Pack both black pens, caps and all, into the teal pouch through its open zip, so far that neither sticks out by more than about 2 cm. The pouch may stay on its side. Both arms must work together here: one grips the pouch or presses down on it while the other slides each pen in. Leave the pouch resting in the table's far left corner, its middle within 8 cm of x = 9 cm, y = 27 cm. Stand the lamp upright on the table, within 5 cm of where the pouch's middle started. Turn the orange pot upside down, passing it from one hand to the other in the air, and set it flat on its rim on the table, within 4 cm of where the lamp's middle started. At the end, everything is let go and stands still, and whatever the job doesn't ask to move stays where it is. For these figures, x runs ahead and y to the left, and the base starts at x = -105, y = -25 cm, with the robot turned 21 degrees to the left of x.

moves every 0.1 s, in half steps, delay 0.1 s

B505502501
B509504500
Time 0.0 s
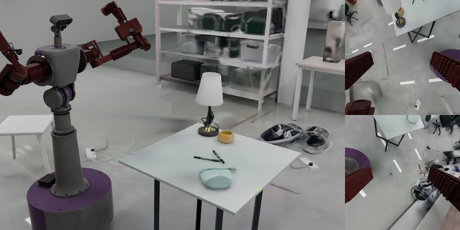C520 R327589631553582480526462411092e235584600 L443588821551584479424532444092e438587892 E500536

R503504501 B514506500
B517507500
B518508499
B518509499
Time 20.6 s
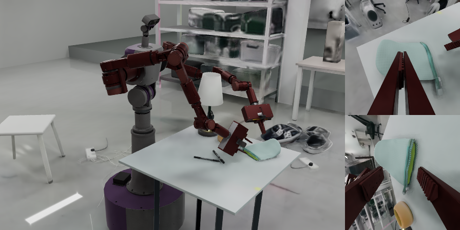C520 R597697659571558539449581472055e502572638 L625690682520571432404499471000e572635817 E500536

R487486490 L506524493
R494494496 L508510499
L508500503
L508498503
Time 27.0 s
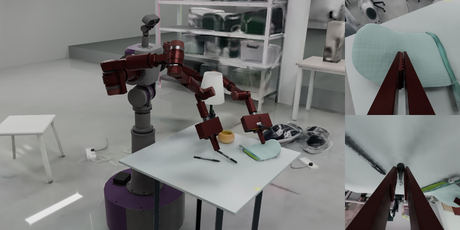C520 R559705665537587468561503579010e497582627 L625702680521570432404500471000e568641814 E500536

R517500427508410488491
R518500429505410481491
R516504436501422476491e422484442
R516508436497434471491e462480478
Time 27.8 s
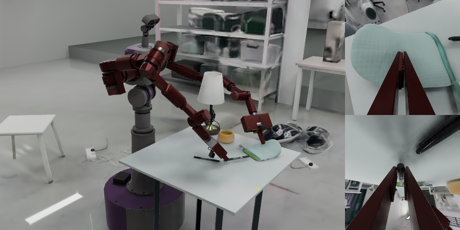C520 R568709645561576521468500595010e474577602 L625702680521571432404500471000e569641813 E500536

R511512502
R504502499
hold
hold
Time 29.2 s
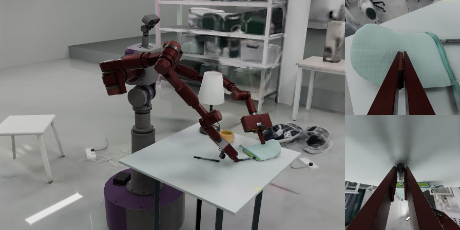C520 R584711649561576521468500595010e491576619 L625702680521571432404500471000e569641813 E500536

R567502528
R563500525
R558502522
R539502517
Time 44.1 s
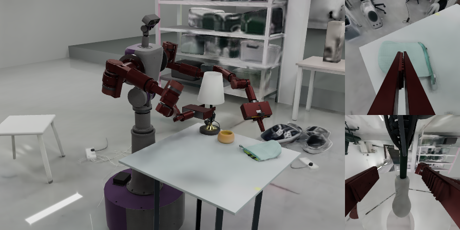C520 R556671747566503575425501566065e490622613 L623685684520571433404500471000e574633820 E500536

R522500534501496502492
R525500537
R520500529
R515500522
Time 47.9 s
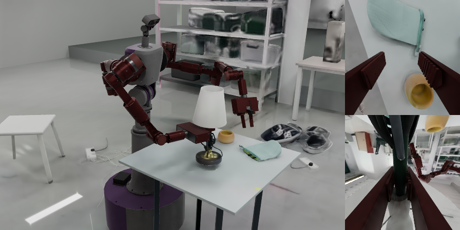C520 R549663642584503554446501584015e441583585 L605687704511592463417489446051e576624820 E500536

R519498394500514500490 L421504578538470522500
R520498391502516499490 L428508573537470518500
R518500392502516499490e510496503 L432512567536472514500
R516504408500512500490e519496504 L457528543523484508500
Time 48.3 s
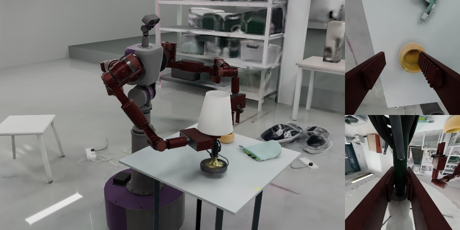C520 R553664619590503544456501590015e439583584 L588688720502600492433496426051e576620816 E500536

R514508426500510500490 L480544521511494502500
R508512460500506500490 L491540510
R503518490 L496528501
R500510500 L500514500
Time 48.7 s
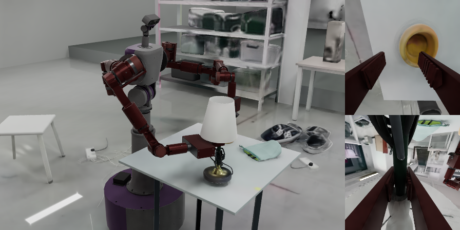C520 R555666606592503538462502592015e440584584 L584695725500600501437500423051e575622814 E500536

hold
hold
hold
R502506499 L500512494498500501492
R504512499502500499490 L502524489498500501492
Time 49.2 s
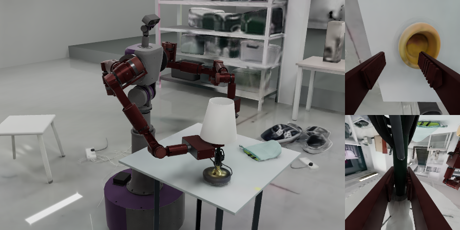C520 R555667607592503539461501592015e441585584 L583697724500600500437500422049e574623814 E500536

R502518499 L502532493
R502518499 L499536498
R500516500 L500530500
R498514501 L500522500
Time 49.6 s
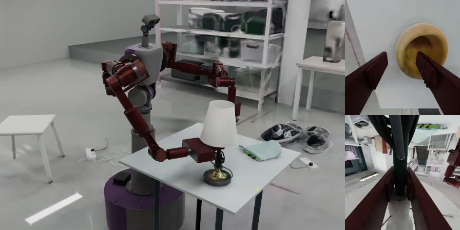C520 R556670606592503539461500592015e443588584 L584703723499600500437500422044e573626813 E500536

R500508500502500499536 L500512500501500502460
R500502500500500500536 L498506501501500502460
R500502500501500502520 L498502501500500500478
L500500500500500500483
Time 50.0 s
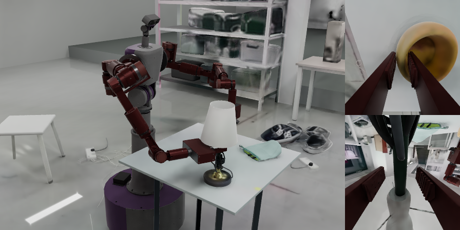C520 R556671606592502539461500592050e444589584 L584705723499600500437500422017e573627813 E500536

L500500500500500500483
L500500500500500500483
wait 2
R490500497
R482500492
R459502482 L500490500
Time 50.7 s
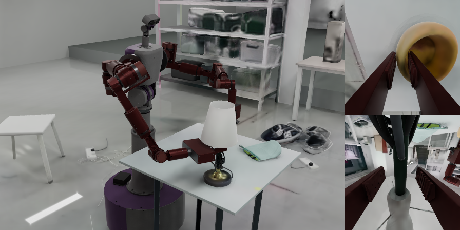C520 R555671606592502539461500592050e443588584 L584705723499600500437500422017e573627813 E500536

R440502474 L500482500
R423502468 L500464500
R414502467497500499500 L501448497497500499490
R430504484489498494500e475490497 L502452482484504493490
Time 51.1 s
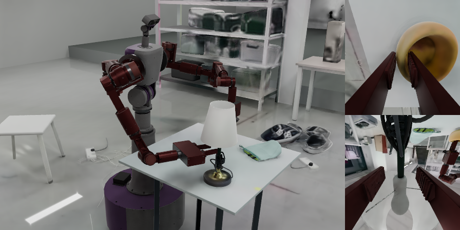C520 R542671601592502539461501592050e436587583 L584700723499600500437499422017e574625814 E500536

R448504503482496492500e489490500 L501464470473506487490
R473504530470492490540 L502476456463508482490
R494500552462490485540 L503484447457510478490
R518500574453488480520 L500488446454510477490
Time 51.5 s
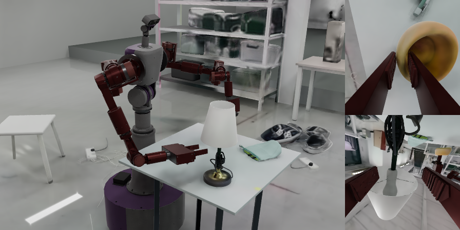C520 R532672603591503542458520589081e432585582 L584693715509597478432490427017e577625822 E500536

R534502588446486478500 L500490446453510480490
R540502596444484477500e542486509 L500490446453510480490
R541500598444484477500e548484513 L502490450454510477490
R542502597444486479500 L497492448455510479490
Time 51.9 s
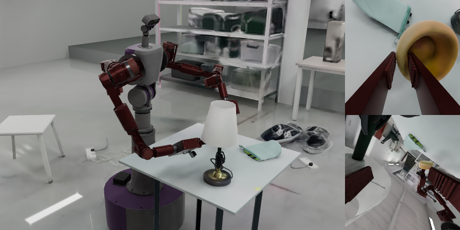C520 R538673622587507549457561567091e437584584 L584689702522580444424478439018e577636835 E500536

R543500599444486477500 L499492447455510479490
R542498595446484476500 L499490447455510479490
R542500595444484479500e550484519 L497492448453510480490
R543500595446486478500e556482523 L495492448453510480490
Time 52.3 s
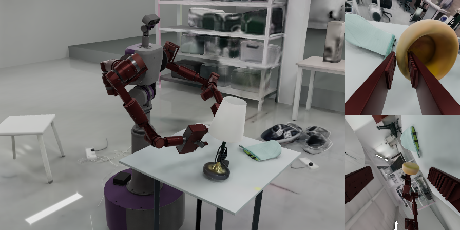C520 R548673643583515554465590528091e444582586 L584686689527551419416472454018e569654842 E500536

R542502597449486479500 L496496450455510479490
R550508579467492487500 L492492447455510479490
R556512566484496493500 L492496447456510481490
R543514545493496498500e561506525 L491498461466508485490
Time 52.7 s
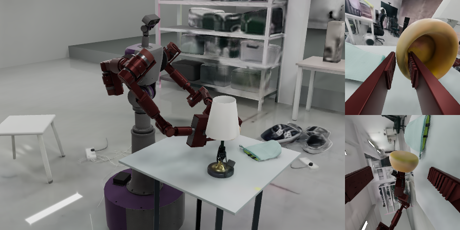C520 R558673661581521555477597496091e455581590 L585683678526515405408474470018e549678841 E500536

R531510529e548500524 L491502476479504491490
R515504516 L495500487490502497490
R504500505 L499504496
hold
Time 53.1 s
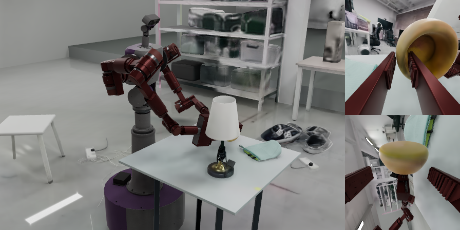C520 R564675667580523556477597494091e464582594 L583683674524501403406476477018e531689833 E500536

hold
hold
R503502507
R506506515
R511510524499500498500
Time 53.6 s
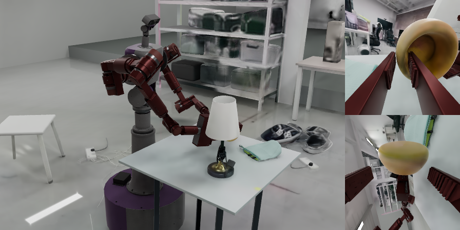C520 R564676667580522555477597494091e465582594 L583683674524501403406476477018e531689833 E500536

R514512531
R516510526
R518508519499500498500
R519506516
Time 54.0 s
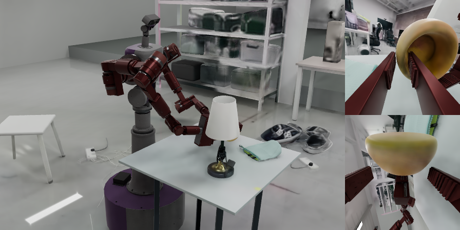C520 R568678673580522555478597493091e469585596 L583683674524501403406476477018e531689833 E500536

R520506514e526498518
R517504511e524496517
R513504510
R508502505500500500484
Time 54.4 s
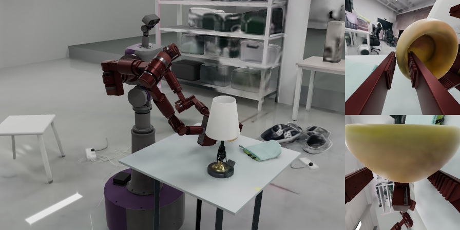C520 R571679676580521555479598493091e474586599 L584683674524501403406476477018e531689833 E500536

R503502501500500500484
R501500502500500500488
R500500500501500502489
R500500500500500500489
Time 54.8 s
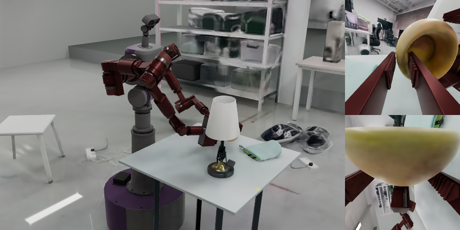C520 R572679675581522555479597493087e475586599 L584683674524501403406475477018e531689833 E500536

hold
L500500500500500500522
L500500500500500500522
L500500500500500500511
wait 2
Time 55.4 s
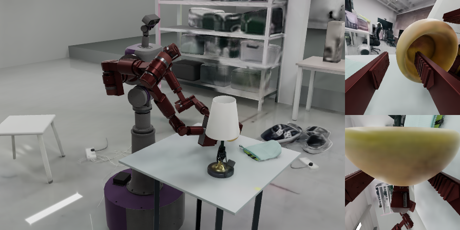C520 R572679675581522555479597493087e475586599 L584683674524501403406475477039e531689833 E500536

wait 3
L497500510
L495500519
L491498538
L489498554
R499502509496496495490 L488478556
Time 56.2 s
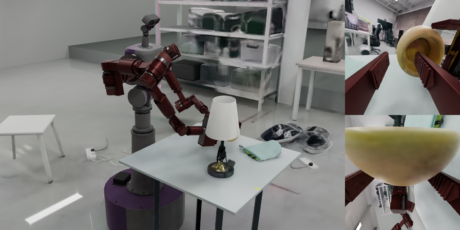C520 R572679675581522555479597493087e475587600 L582681681524500403406476477039e532689840 E500536

R496504519492492490490 L487460554
R492510540486482480490 L488436547
R488516556480474471490 L491422544
R485522566476472466490 L494424539
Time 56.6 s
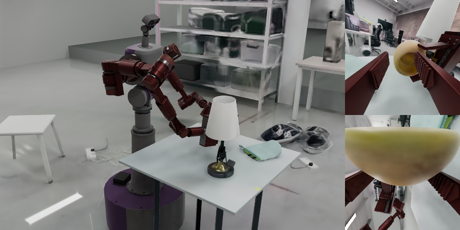C520 R571680682577517561492598483087e478590601 L579671690524500403406475477039e537687851 E500536

R484520569475470463490 L495438532
R483520571475468463490e551526542 L495458521
R483522573475468463490e553520548 L499476513
R483522573475470463490 L500488506
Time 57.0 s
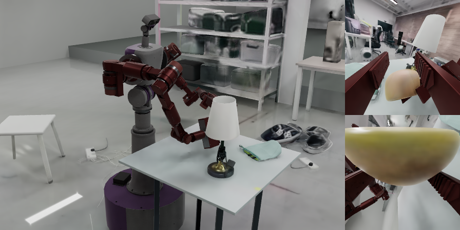C520 R568684696566510575525591466087e488597608 L578659696524500403406476477039e545681858 E500536

R483522573473470463490
R483520571473468463490
R484520570475468463490
R484520570475470463490
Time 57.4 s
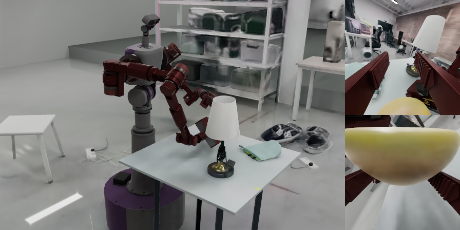C520 R564689712550510586557571459087e496600617 L578659697524500403406476477039e546681859 E500536

R483520573475468463490e541496561
R483520571474468465490e541490568
R482522569473470463490
R484520570474468461490
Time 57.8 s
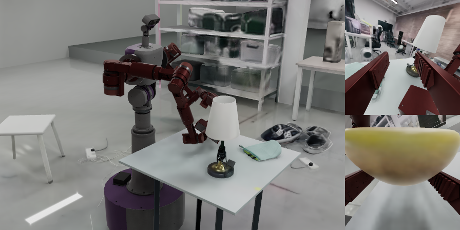C520 R560694727532516593583543464088e504600629 L578659697524500403406476477039e546681859 E500536

R484520569475468463490
R484522569475470464490
R484522569475470464490
R489530549482478475490
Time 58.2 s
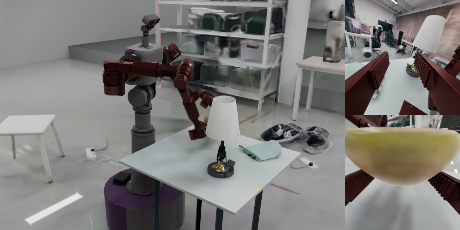C520 R557698742517528595597511480088e509599640 L578659697524500403406476477039e546681859 E500536

R494540528488488485490e503532503
R496536512495494493490e495542481
R499526503
R502514499
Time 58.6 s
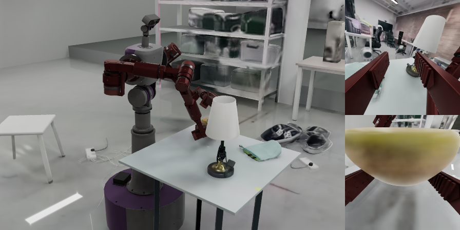C520 R556706747511534593599500488088e510603643 L578659697524500403406476477039e546681859 E500536

hold
hold
hold
R500506500
R499512498
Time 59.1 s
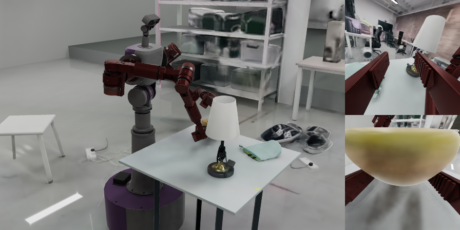C520 R556707747512534593599500488088e510606643 L578659697524500403406476477039e546681859 E500536

R500516500e492528479
R498520501e490534474
R498516501
R500512500
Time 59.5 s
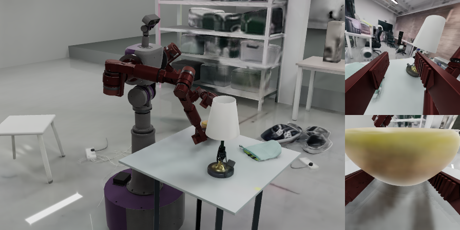C520 R556710747511534594599500488088e509610641 L578659697524500403406476477039e546681859 E500536

R500506500
Re496508489
Re496506489
hold
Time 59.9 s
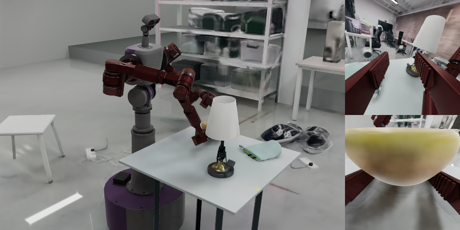C520 R556711747511533594599500488088e509612640 L578659697524500403406476477039e546681859 E500536

R500500500500500500514
R500500500500500500505
hold
hold
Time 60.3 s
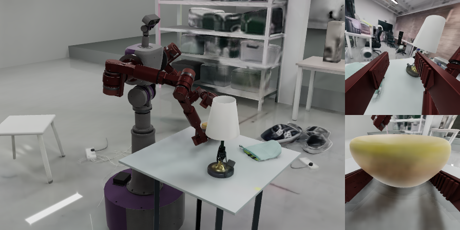C520 R556711747511533594599500488093e509612639 L578659697524500403406476477039e546681859 E500536

hold
hold
R500500496486502501500
R499500492471500503500
R499498487465500505500
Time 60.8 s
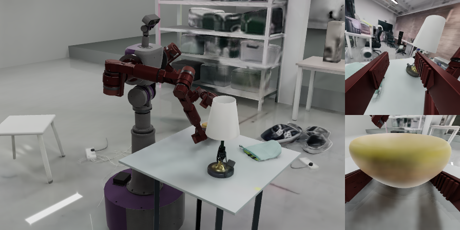C520 R556711747512540591599500487093e509608640 L578659697524500403406476477039e546681859 E500536

R500498489465500503500e506418532
R500500483469500503500e502428533
R500496477473500502500
R497494465484500502500
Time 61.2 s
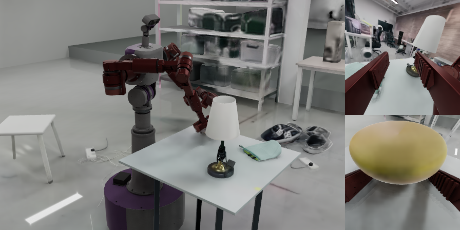C520 R556712743510561579599500487093e510592646 L578659697524500403406476477039e546681859 E500536

R497490454
R495474442
R495456438
R495452442
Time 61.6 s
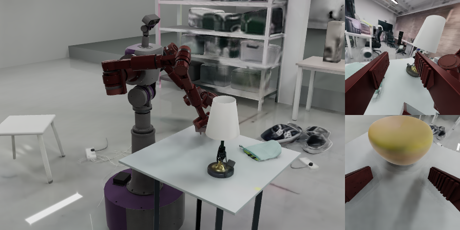C520 R554708733510565576599500487093e508583645 L579659697524500403406476476039e546681859 E500536

R494452446
R497466465
R500478477
R500490489
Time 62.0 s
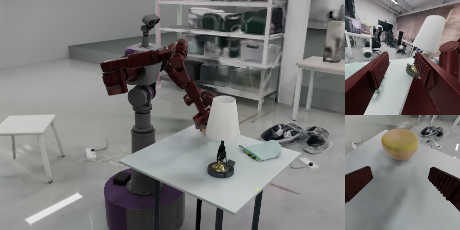C520 R553700724510565575599500487093e504574641 L578659697524500403406476477039e546681859 E500536

hold
hold
hold
R494494507505502502479
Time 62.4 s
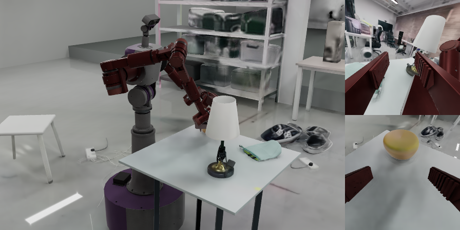C520 R553699723510565575599500487093e503574640 L578659697524500403406476477039e546681859 E500536

R490488513512506504479
R481472529530516510493
R471462541543524518500
R461452549554530524500
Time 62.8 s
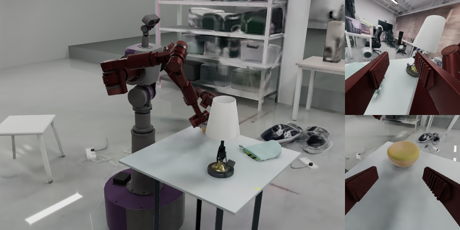C520 R550695727513553584598508480074e501580632 L579659697524500403406476476039e546681859 E500536

R458444553562536527500
R457454527559536535500
R458458508557534542500
R459470473550526551500
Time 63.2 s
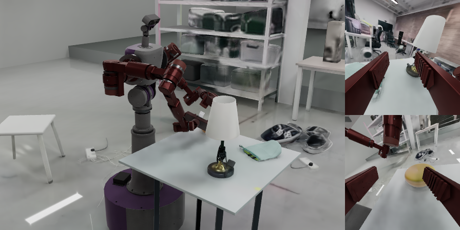C520 R541684736527518594585541467074e492599613 L578659697524500403406476476039e546681859 E500536

R463478448544520558500e473510470
R464486424537516563500e476480477
R463492405536512570500
R467492397534510571500
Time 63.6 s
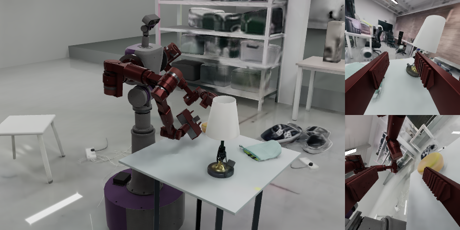C520 R533679723537502593550584478074e485603605 L578659697524500403406476477039e546681859 E500536

R466494395533510569500
R466494395533512569500
R466494395534512571500e481456490
R466492395534510571500e489454498
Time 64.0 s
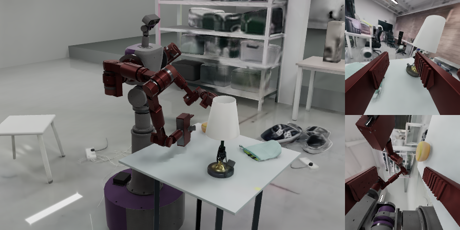C520 R525678701544500590497600502074e478595599 L578659697524500403406476477039e546681859 E500536

R465496398533510569500
R467494397533510569500
R466494395534510571500
R466494395533510569500
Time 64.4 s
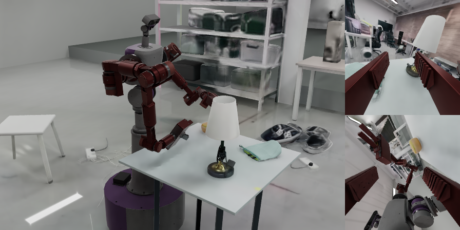C520 R518676679550502587446579529074e474586598 L578659697524500403406476477039e546681859 E500536

R467494397532512567500e501468508
R480494398533518558500e500478504
R491494400530524550500
R508494400526534539500
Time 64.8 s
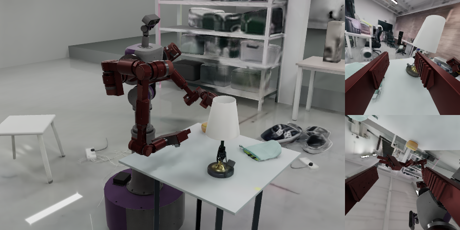C520 R512675657557506582422535552074e471580597 L578659697524500403406476477039e546681859 E500536

R526490400523542532500
R541492402519552521500
R557492403513562512500
R562492412511562506500e472490489
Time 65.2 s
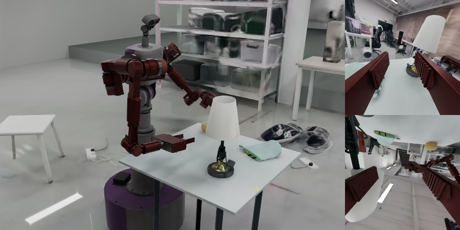C520 R519674635581508558441509580074e464577594 L578659697524500403406476477039e546681859 E500536

R566492421510558505500e483492496
R572492448509540501500
R575488473505526496500
R569490495502512495500
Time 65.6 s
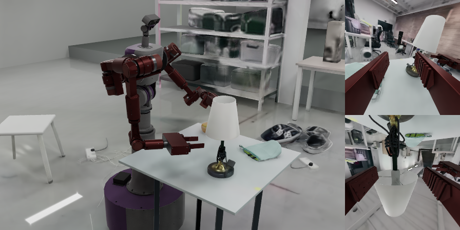C520 R533672621596507526474501597074e460576593 L578659696524500403406476477039e546681859 E500536

R565492511502504493500
R547494510
R526498507501500497500
R512498504
